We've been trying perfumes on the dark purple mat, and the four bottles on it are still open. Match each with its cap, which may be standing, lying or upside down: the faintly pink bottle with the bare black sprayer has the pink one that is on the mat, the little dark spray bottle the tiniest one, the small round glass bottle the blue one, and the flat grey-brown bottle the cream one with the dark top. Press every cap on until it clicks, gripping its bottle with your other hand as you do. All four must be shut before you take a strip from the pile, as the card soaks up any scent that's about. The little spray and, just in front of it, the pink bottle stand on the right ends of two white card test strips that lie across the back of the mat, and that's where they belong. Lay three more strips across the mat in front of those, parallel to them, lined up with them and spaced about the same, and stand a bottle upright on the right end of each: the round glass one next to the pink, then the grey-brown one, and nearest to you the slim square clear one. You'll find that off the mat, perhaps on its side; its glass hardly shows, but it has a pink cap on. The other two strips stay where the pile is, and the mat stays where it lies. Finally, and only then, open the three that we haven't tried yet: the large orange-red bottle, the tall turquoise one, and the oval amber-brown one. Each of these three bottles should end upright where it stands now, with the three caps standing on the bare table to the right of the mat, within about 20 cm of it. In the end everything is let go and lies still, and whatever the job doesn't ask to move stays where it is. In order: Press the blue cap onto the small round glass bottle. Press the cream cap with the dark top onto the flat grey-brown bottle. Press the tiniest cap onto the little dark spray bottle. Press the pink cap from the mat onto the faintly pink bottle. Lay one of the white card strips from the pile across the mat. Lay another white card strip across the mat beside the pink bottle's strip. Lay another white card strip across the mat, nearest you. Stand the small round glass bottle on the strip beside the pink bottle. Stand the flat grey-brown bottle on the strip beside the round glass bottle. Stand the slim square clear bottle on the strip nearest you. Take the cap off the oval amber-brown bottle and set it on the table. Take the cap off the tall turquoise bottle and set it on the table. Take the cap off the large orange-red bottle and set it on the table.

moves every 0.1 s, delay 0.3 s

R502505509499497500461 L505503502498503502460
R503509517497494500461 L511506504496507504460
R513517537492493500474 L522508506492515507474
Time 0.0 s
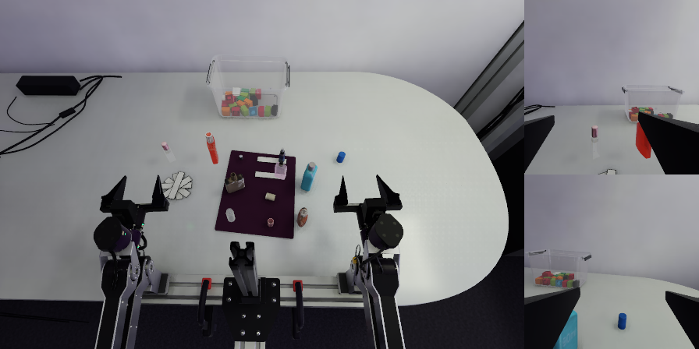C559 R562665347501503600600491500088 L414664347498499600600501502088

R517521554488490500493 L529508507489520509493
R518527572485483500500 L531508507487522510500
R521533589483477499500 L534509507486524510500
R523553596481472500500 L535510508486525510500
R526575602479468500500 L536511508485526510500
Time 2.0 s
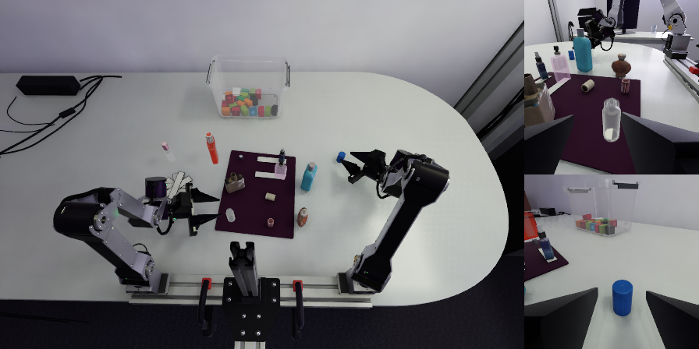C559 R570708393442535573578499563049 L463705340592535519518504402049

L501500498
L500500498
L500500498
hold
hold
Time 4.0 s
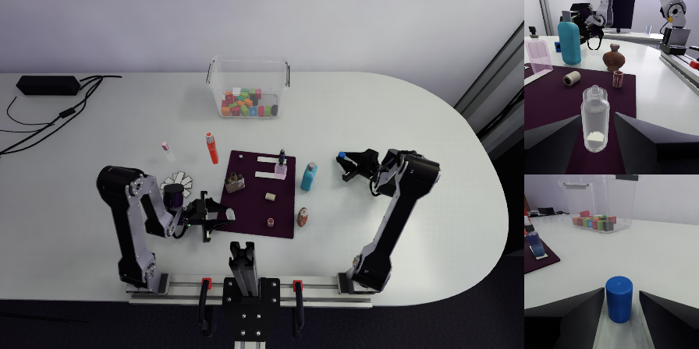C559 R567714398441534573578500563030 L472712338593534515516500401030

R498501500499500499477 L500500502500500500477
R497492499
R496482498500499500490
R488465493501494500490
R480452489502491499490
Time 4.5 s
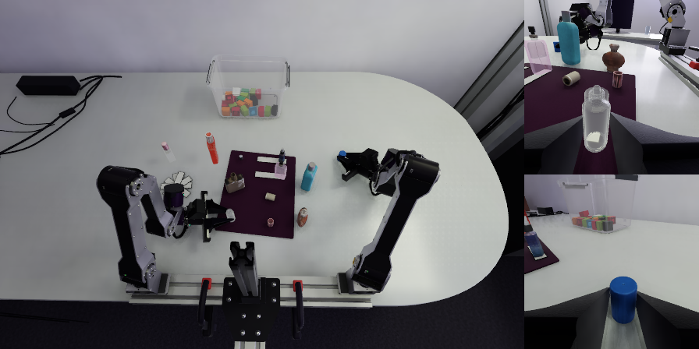C559 R567714398441535573578500562024 L472712338593534514515500401025

R471441485503488499490
R466436483503486499490
R463435481503485500490
R462435480504484500490
R458441478505484499490
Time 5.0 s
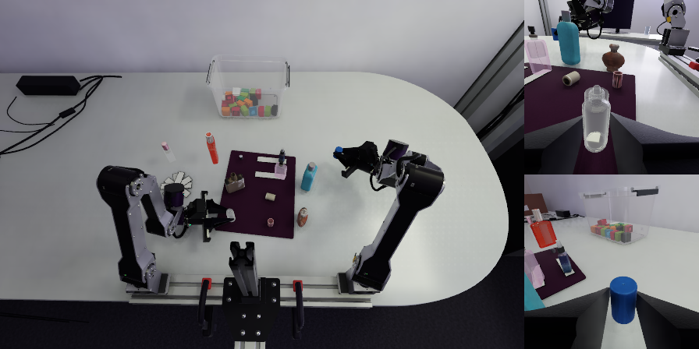C559 R558699392433537565570502571024 L472712338593534514515499401025

R453448475504484499490
R446462470503483500490
R442473466503483500490
R439485463503483500490
R437494461501483500490
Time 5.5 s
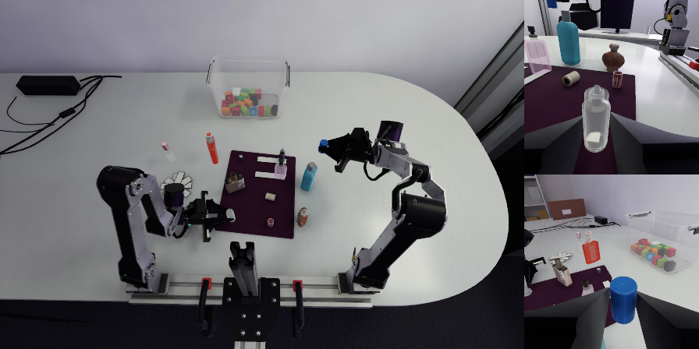C559 R539676381419536546550502587024 L472712338593534514515499401025

R438498461501484500490
R438498461501484500490
R438501461501483500490
R438504460501483500490
R439512461501483500490
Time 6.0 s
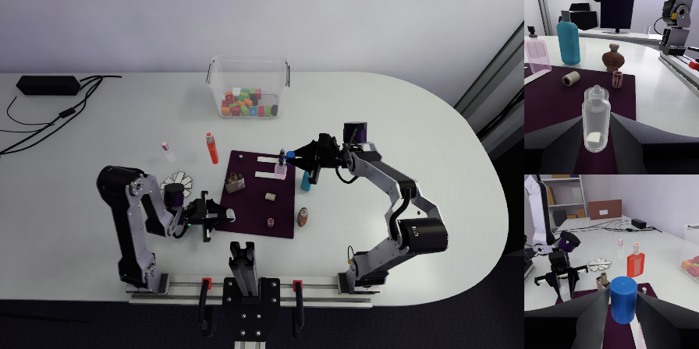C559 R511671365410535524526501596024 L472712338593534514515499401025

R440519461500483500490
R444527462499484500490
R446532462498484499490
R457532469498487499490
R466530476498489499490
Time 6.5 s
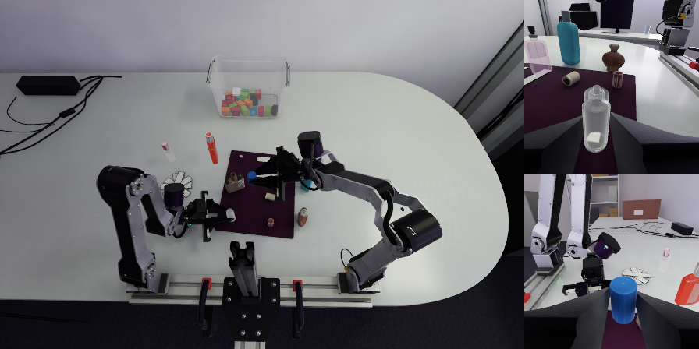C559 R484674349406534502501498600024 L472712338593534514515500401025

R480525487499494499490
R490521494
R497513498
R499506499
hold
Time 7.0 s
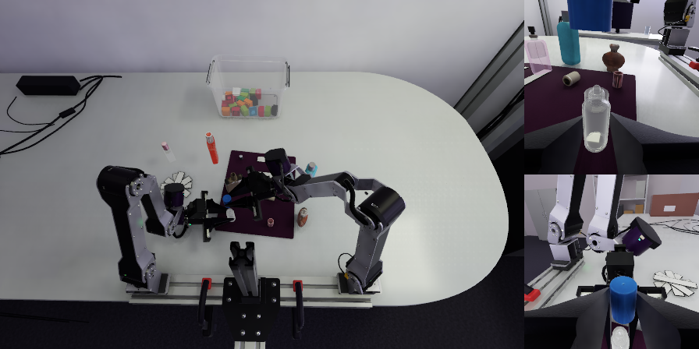C559 R468686338407534486484499599024 L472712338593534514515500401025

hold
hold
R502501498
R503503497
R503504497
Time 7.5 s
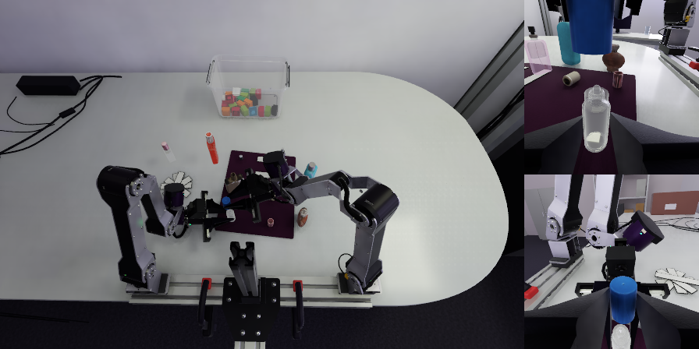C559 R467688338407534486484499599024 L472712338593534514515500401025

R502503499
R502504499
R503506499
R501508500
R498509502
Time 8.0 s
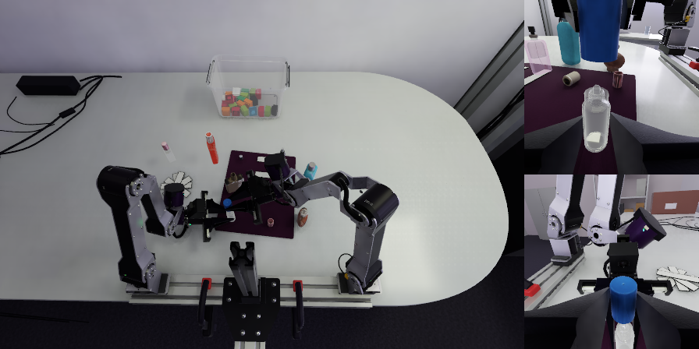C559 R468689337407534486484499599024 L472712338593534514515500401025

R499507501
R500505500
hold
hold
hold
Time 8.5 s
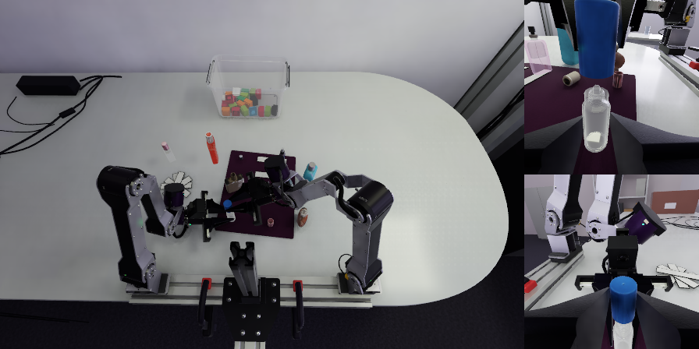C559 R468692338407534486485499599024 L472712338593534514515500401025

hold
R500509500
R500518500
R503525498497501497490
R506527496495501495490
R509528494493502493490
R511531491492502491490
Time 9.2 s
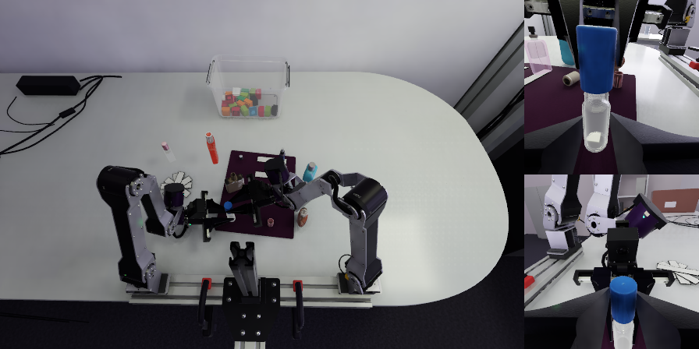C559 R468696338407534486485499599024 L472712338593534514515500401025

R513535490490503489490
R515540489489503487490
R515539489489503487490
R514535488490502489490
R511528491492502491490
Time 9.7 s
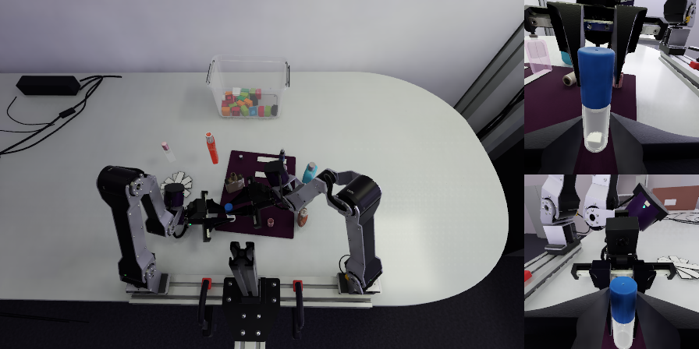C559 R468699338407535487485499599024 L472712338593534514515500401025

R509520493494501494490
R504510496497500497490
R500500498500499501490
R499496499501498502490
R497492501502498503490
R498493501501499503490
R498495500
R498495500
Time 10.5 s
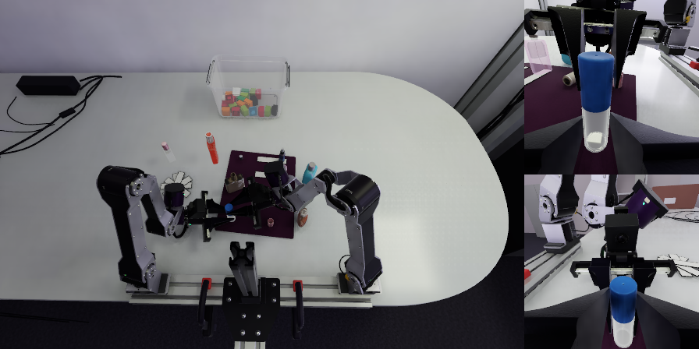C559 R468699338407535487486499599024 L472712338593534514515500401025

R499495500
R499495500
R498496500
R499496500
R499496500
R499496500
R499497500
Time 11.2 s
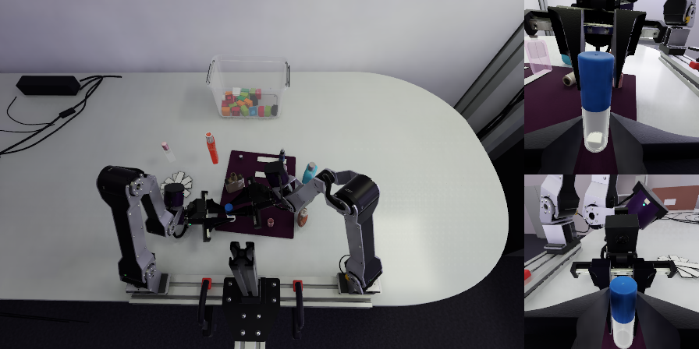C559 R468699338407535487485499599024 L472712338593534514515500401025

R499497500
R499497500
R499497500501499501518 L500501500500499501521
R499497500501499501518 L500501500500499501521
R499499501501500500514 L500501500500500500517
R502507501499502497500 L501499498
R503508500499501497500
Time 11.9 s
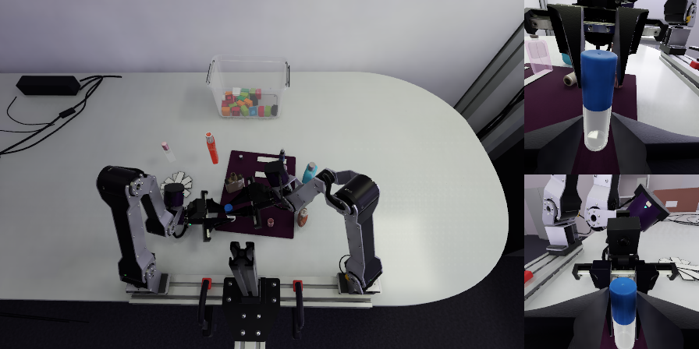C559 R467697338407532485484498599033 L472713339593535515516500401034

R502507500
R501504500
R510500502 L492497499
R518496503 L483495497
R526494507499503493506 L470489500500498500514
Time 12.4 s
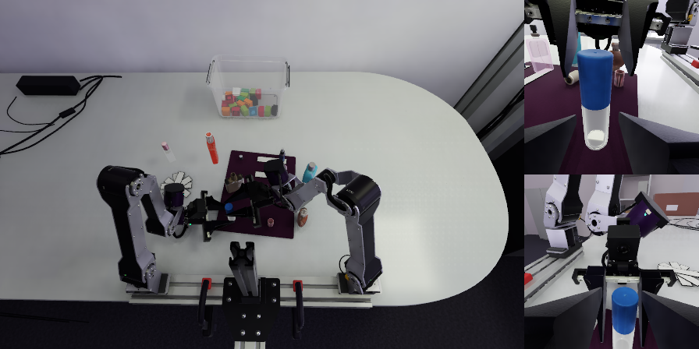C559 R467697338407532485484497599040 L472713339593535515516500401044

R529494512499505488506 L463484501500497500514
R525495515499507481500 L471471514501496500508
R520498519500508476500 L482460526502495500500
R516498518500507475500 L494457542505496500500
R515499517500507474500 L501459551506497500500
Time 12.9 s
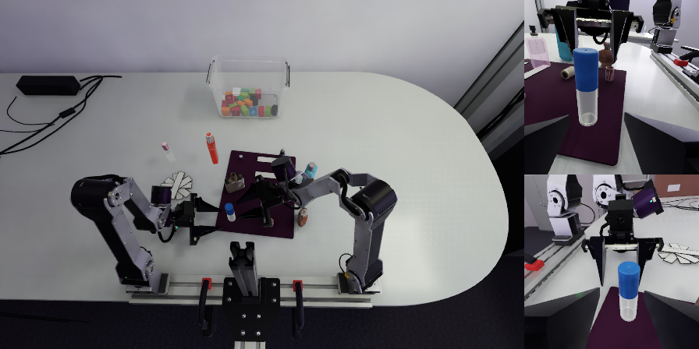C559 R477699338412546486486503599045 L462710335593536511513496401058

R515502515499507474500 L504478556504498500500
R513503513499506474500 L505495557503498500500
R513504513498506473500 L504519543
R514506512497506472500 L503534529499498500500
R513508513497506473500 L502534513497498500500
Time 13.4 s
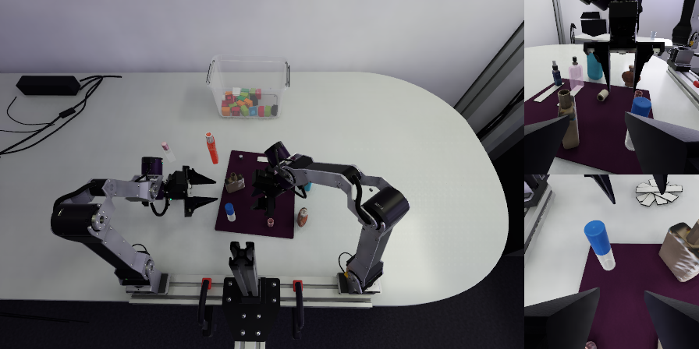C559 R487702346442582496503508600046 L460695355592534518519500402058

R513509512497507473500 L501527503497499501500
R514511512497507472500 L500514500
R514511512497506472500 L500506500
R512511510497506475500 L500503500
R509511509497505478500
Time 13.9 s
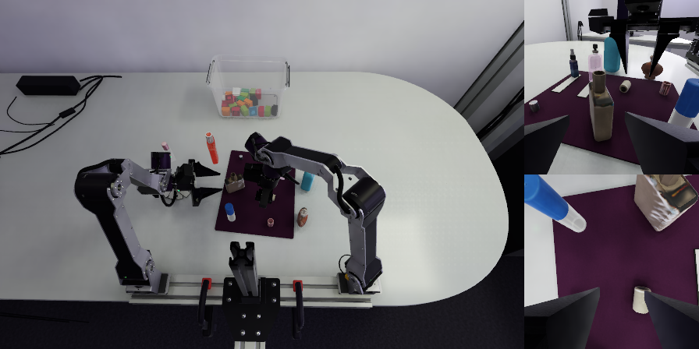C559 R496705353487599497520506598046 L461705365592534520521500402058

R506509506497503485500
R503507504498502491500
R501504502499502495500
hold
hold
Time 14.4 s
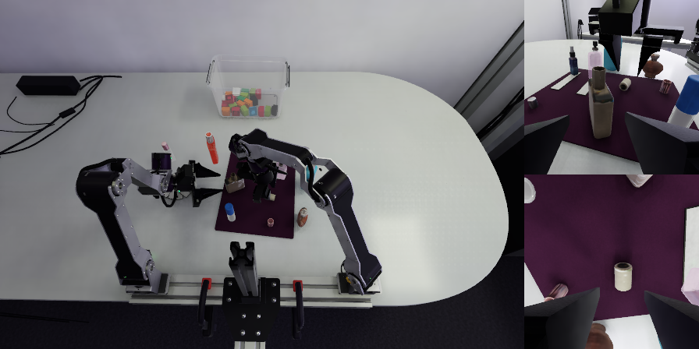C559 R502709357522597493529500596046 L461706365592535520521500402058

hold
hold
hold
R500507500500499500500 L510503502
R499514500 L520507504
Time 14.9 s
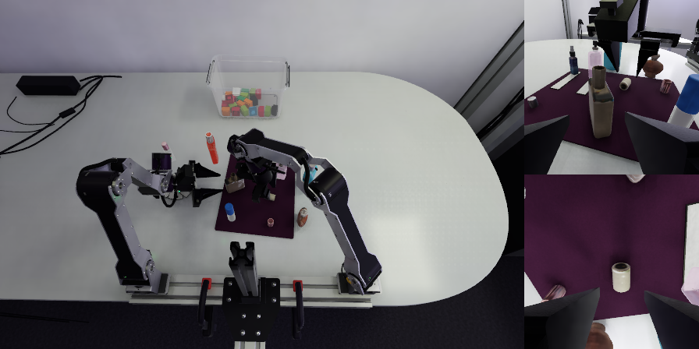C559 R502709357525597492530500595046 L461706365592535520521500402058

R499519500500498500500 L527510502
R499521499 L529512500
R500518499 L525510500
R500515499 L520509500
R500508500 L511505501
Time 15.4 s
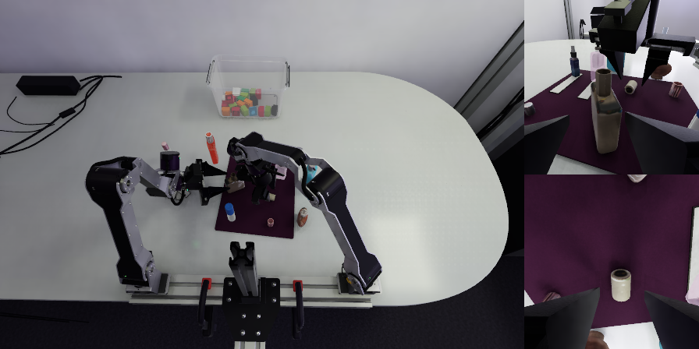C559 R502713357525597493530500596046 L468708368591535522523501403058

R500504500 L504502500
R500501501500499501460 L501500500500499500460
R500501501500499501460 L500499500500499500460
R500501501500499501469 L500500499499500500460
R500500501500499501480 L499500500499500500474
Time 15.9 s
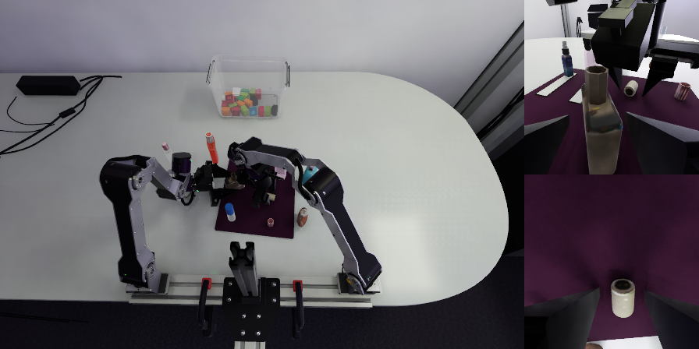C559 R502718357526596492529500596039 L474711368592535520521500402052

R500500501500500500480 L499500500500500500477
R500500501500500500480 L500500499499500500477
R500500500 L500500499499500500477
R499491500500500502490
R497480501501500503490
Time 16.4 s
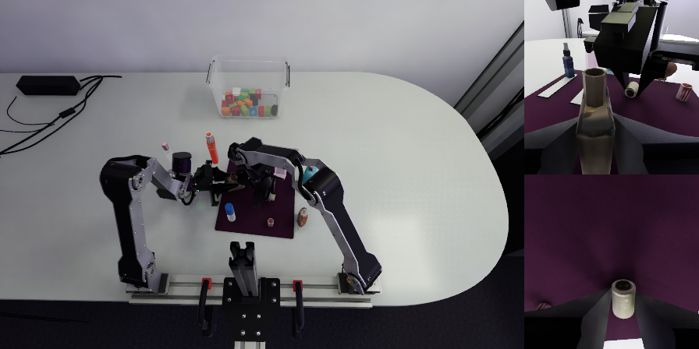C559 R502718357525596492528500596021 L475711368592534521522501402025

R491475503503499511490
R485475505505499519490
R482476508507500525490
R482476509508500528490
R482476509508500530490
R483476508508500530490
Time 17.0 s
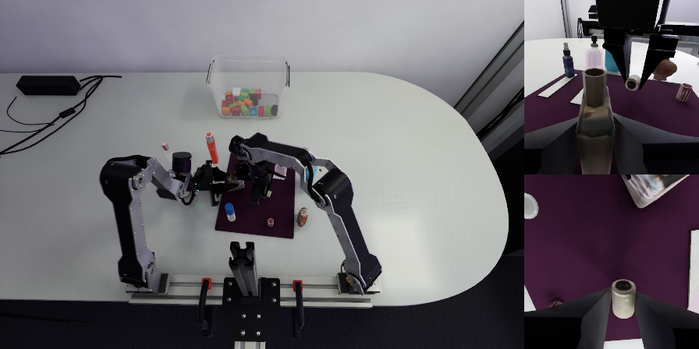C559 R497711358508600496526501597021 L475711368592535521522501402025

R483477508508500529490
R484478507508500528490
R483478507508500528490
R484479507507500529490
R484480507507500529490
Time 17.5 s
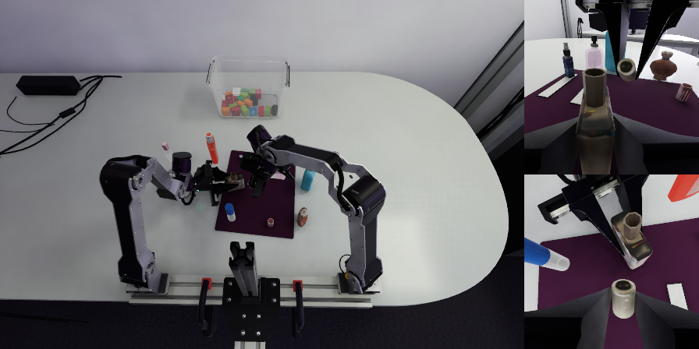C559 R485701362458590508523502597021 L475711368592535521522501402025

R485481507506500528490
R484483506506499528490
R484484507506499527490
R488493505504500522490
R491501503502500517490
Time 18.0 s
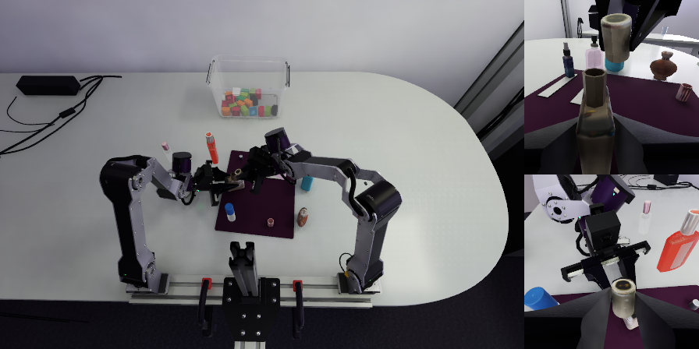C559 R475690365419556517520500598021 L475711368592535521522501402025

R495511501501499509490
R498519500499499503490
R500515500
R501509500
R501503500
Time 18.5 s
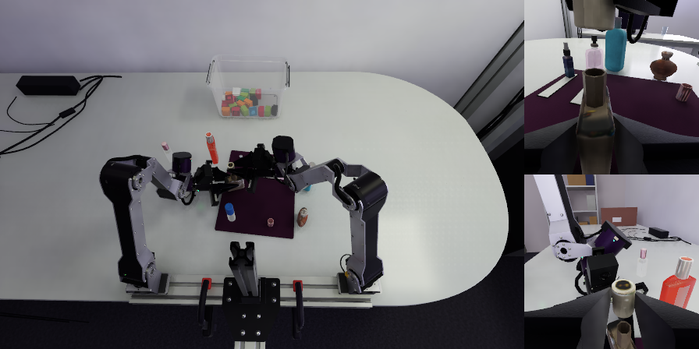C559 R469686367405526519519498598021 L475711368592535521522501402025

hold
hold
hold
R503503501
R505505502
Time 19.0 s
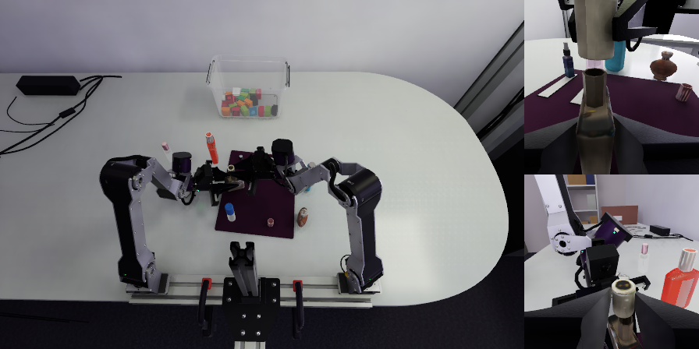C559 R469689367405526518519499598021 L475711368592535521522501402025

R505507502
R503507501
R502507499
R502507498
R500508500
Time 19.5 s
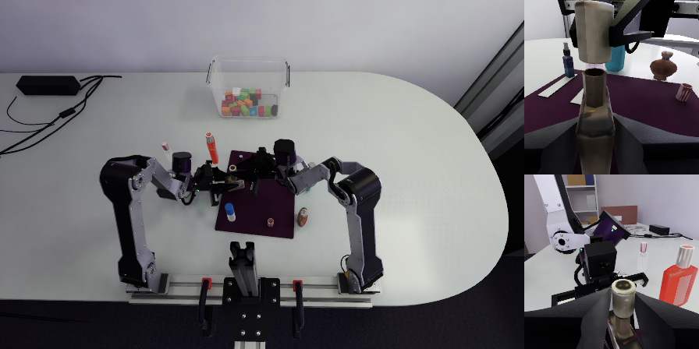C559 R470690368405526518519500598021 L475711368592535521522501402025

R499510502
R499509501
R500508500
R501508500
R501507500
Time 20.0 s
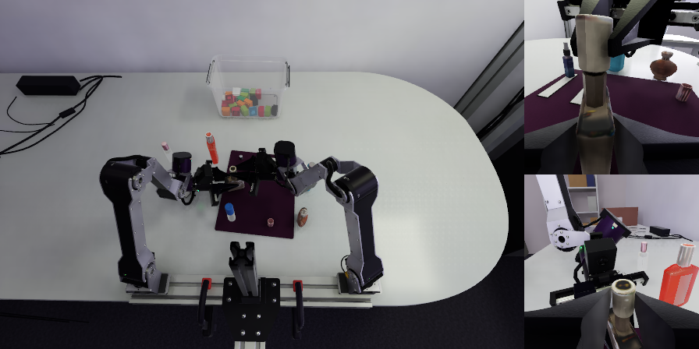C559 R470691368405525518518499598021 L475711368592535521522501402025

R501507500
R501507500
R502506500
hold
R500498501
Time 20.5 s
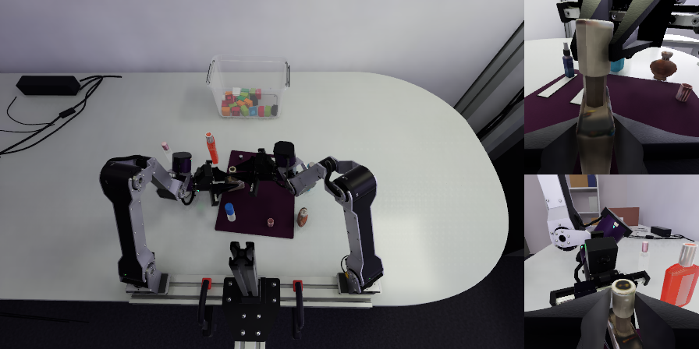C559 R470692368405525517518499598021 L475710368592535521522501402025

R500498501
R500498501
R500498501
R500498501
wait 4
R500507500
R500516500
R503524497497501498490
R506529494493502496490
R508532491491502494490
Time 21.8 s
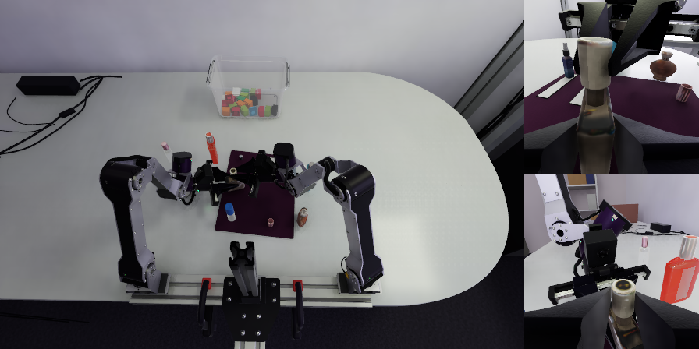C559 R470694368405526518518499598021 L475710368592535521522501402025

R510537489489502492490
R511542486487502491490
R514549484484502490490
R515553482482502489490
R516558481481503488490
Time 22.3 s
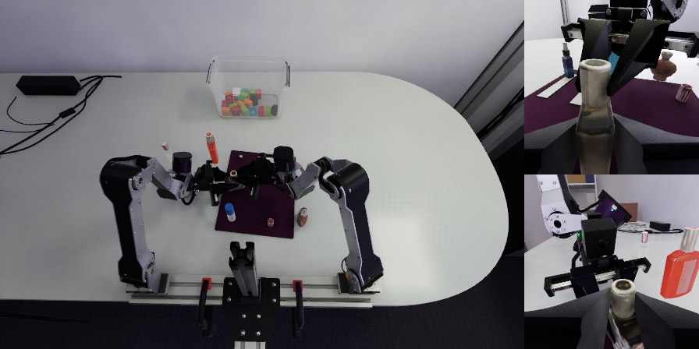C559 R470698368405526518519499598021 L475710368592535520522501402025

R516557481481503488490
R516556481482502488490
R514546483484502490490
R512539486487501492490
R509528489490501494490
R506518493494500497490
R503508496497500499490
R500498499500499501490
R499494501501499502490
R498491502503499503490
R498493502502499502490
R499494501
R499494501
R499495501
R499495501
